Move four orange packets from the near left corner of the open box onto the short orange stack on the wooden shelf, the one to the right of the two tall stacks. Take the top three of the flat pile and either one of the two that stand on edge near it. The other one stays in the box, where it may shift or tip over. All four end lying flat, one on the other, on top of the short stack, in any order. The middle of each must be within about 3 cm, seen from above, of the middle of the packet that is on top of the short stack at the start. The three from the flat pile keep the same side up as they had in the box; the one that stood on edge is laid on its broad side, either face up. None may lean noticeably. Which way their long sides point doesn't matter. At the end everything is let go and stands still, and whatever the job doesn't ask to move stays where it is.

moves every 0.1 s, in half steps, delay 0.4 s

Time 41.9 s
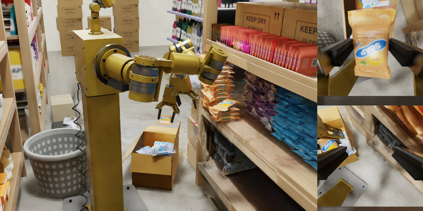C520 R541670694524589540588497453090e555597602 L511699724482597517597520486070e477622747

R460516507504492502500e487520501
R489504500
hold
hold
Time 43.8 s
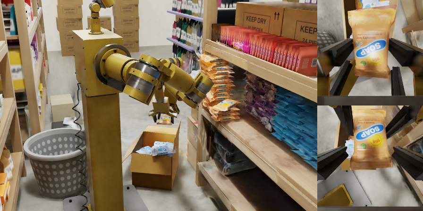C520 R511697713511582556598499482086e540622605 L511699724482597517597520486070e477622747

R500500500500500500460
hold
hold
hold
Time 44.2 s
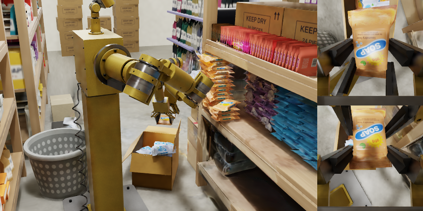C520 R511698713511582556598499482068e540622605 L511699724482597517597520485070e477622747

hold
L500500500500500500519
L500500500500500500519
L500500500500500500517
L500500500500500500505
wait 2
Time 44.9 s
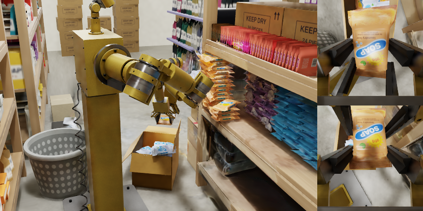C520 R511698713511582556598499482068e540622605 L511699724482597517597520485076e477622747

hold
L508456492
L515412485
L505404515497516497460
L483416551497532497460
L473428571497536497460e511490593
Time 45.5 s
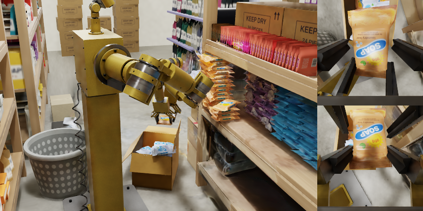C520 R511698713511582556598499482068e540622605 L511698724482597517597521486086e478621747

L474430569495536496460e512476598
L491456553500520496460
L501486518501504498471
L501500503500500500490
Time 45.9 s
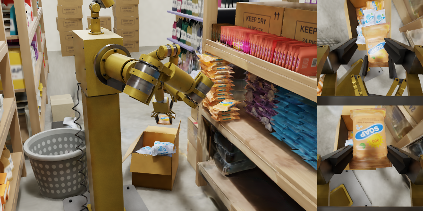C520 R511698713511582556598499482068e540622605 L509680728485597518593520470049e481616752

hold
hold
R525474476
R553450450
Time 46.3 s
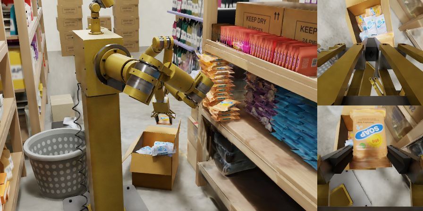C520 R511698713511582556598499482068e541622605 L507672737489598519590518460000e482613763

R574438442
R572436441
R568436439
R567436437
R565434436501500498490
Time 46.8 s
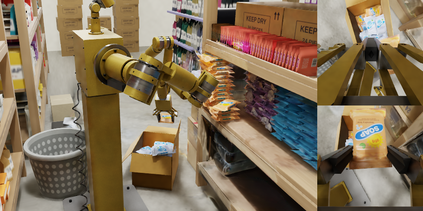C520 R515691707510582557599500483068e547619600 L507672737489598519590518460000e482613763

R565434436
R562434435
R560432432501500498490
R559432431
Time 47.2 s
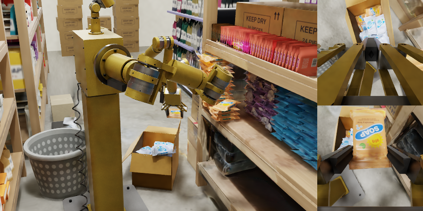C520 R527679694510582556599500483068e559611588 L507672737489598519590518460000e482613763

R557432430
R553432429e526434411
R551430428500500500490e519432406
R550428425
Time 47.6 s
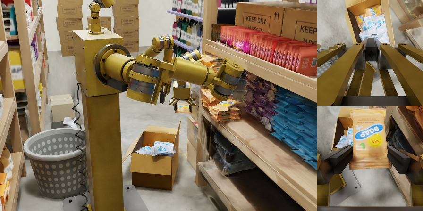C520 R537665680509582556599500485068e567601574 L507672737489598519590518460000e482613763

R548428427
R544430425
R540430424
R536428422503500499490e483450404
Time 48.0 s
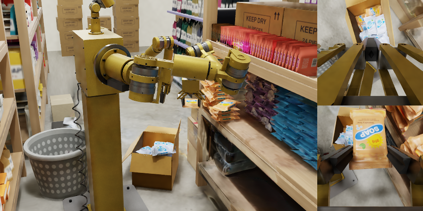C520 R546652665508583556599500486068e572590557 L507672737489598519590518460000e482613763

R534428423e477452404
R525456454
R514484486
R503498499
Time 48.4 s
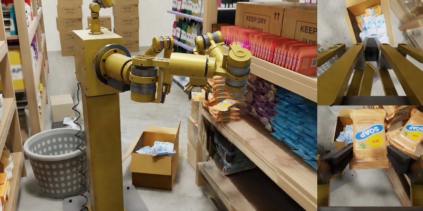C520 R552638649507583556599500487068e571582540 L507672737489598519590518460000e482613763

hold
hold
R508504506498504499490e504500510
R532514517496516500490e510504534
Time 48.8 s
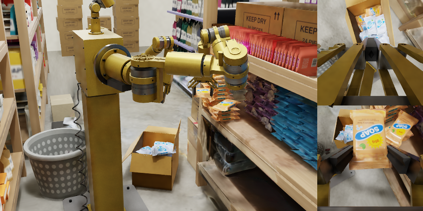C520 R556632641508582556599499486068e569577530 L507672737489598519590518460000e482613763

R555528535496528500490e516510561
R570538550496540500490e518518583
R576544557496548500490e515524601
R570544561498550499490e509530610
R559542561503548499490e502532607
R544536555504542500490e496532594
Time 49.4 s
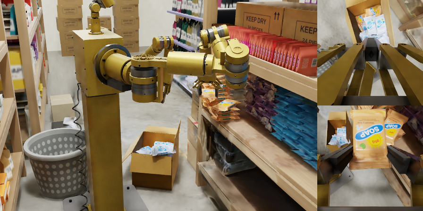C520 R566634646518583553595499469068e571578538 L507672737489598519590518460000e482613763

R530526543504532500490e493526575
R512516529503520499490e493516549
R501508513500506500490e497506523
R498502506
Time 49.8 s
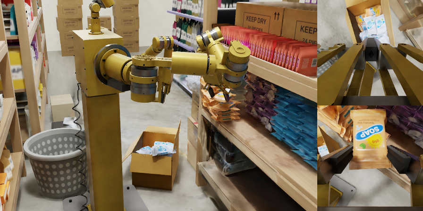C520 R582642657537582543577499436068e572583557 L507672737489598519590518460000e482613763

hold
hold
hold
R500502500500500500504
